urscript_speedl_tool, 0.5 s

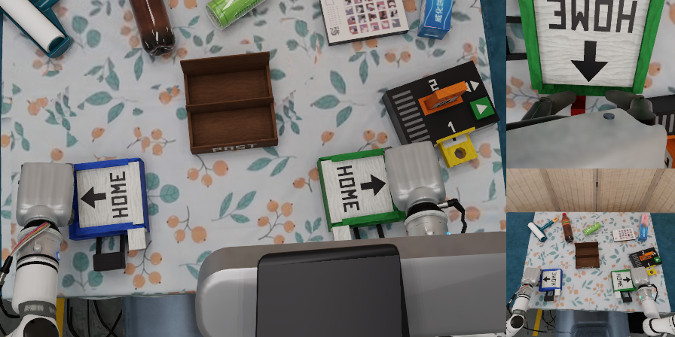R 245 1044 182, -1 100 0, -19 -1 98, 35, tips -9 74 128, -8 132 135, -14 92 79, -32 91 75, -51 96 71. L -313 1044 151, 1 100 1, -7 -1 100, 35, tips -3 68 135, -2 126 143, 8 87 85, 26 89 81, 44 95 78. Camera 1102, 0 98 19, 100 0 0

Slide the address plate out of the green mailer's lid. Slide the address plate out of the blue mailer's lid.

speedl(in_tool([0.053, 0.002, 0.001, 0.00, 0.00, 0.00]), a=5) # right
rq_move(143) # right
set_thumb([0.000, 0.000, 0.000]) # right
set_index([0.000, 0.000, 0.000]) # right
set_middle([0.000, 0.000, 0.000]) # right
set_ring([0.000, 0.000, 0.000]) # right
set_little([0.000, 0.000, 0.000]) # right
speedl(in_tool([-0.053, 0.001, 0.000, 0.00, 0.00, 0.00]), a=5) # left
rq_move(143) # left
set_thumb([0.000, 0.000, 0.000]) # left
set_index([0.000, 0.000, 0.000]) # left
set_middle([0.000, 0.000, 0.000]) # left
set_ring([0.000, 0.000, 0.000]) # left
set_little([0.000, 0.000, 0.000]) # left
